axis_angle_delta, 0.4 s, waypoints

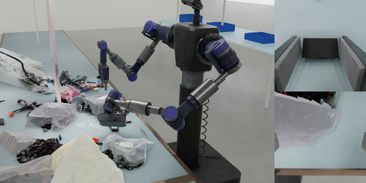R 421 -467 123, 1 0 -100, 1 -100 0, 90. L 485 27 22, -27 -62 -74, -91 42 -2, 39. Camera 941 1674 883, -32 -88 -34, -94 34 0

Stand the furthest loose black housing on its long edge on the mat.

right rotation: -0.08 -1.00 0.00 0.1
left position: 0.0 0.2 1.7; rotation: 0.66 -0.36 -0.66 11.7; gripper: 3.6
